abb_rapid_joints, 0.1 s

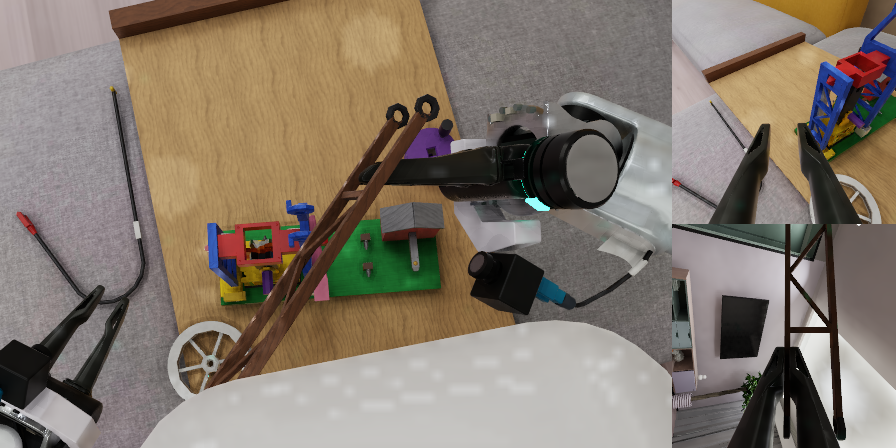R joints -74 -52 71 -10 -12 -29 -33, 268 -27 380, 3 91 40, -26 -38 89, 3. L joints -3 80 -38 -23 -58 0 -14, 253 195 174, 75 -57 -34, -60 -80 0, 18. Camera 163 17 781, 19 -4 -98, -20 -98 0
T_ROB_R: MoveAbsJ [-73.9,-51.5,71.1,-9.6,-11.6,-29.1,-33.2], vmax, fine, tool0;
T_ROB_R: g_MoveTo 3.3;
T_ROB_L: MoveAbsJ [-2.6,80.0,-37.6,-23.2,-57.6,0.2,-14.0], vmax, fine, tool0;
T_ROB_L: g_MoveTo 17.6;

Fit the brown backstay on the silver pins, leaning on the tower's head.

T_ROB_R: MoveAbsJ [-76.4,-50.9,69.9,-10.5,-23.8,-27.3,-37.8], vmax, fine, tool0;
T_ROB_R: g_MoveTo 0.0;
